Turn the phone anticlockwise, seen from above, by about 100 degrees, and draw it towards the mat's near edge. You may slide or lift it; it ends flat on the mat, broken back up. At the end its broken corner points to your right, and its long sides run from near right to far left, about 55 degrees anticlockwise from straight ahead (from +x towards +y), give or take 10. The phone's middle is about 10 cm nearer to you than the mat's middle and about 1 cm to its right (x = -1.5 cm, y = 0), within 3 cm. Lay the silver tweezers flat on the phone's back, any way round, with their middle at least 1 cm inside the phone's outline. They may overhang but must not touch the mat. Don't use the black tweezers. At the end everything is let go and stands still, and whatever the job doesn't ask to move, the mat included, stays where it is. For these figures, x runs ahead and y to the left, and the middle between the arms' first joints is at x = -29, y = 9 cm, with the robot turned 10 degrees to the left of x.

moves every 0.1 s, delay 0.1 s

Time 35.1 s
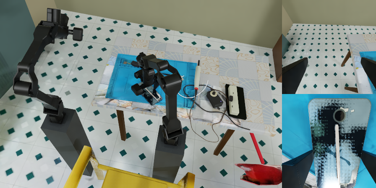C555 R508784448503600496581500559076 L403713494510563577599505484087

R500500500500500500511
hold
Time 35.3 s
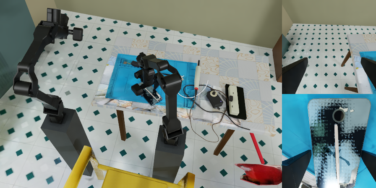C555 R508784448503600496581500559086 L403713494510563577599505484087

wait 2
R501498500
R501495501
R500489501
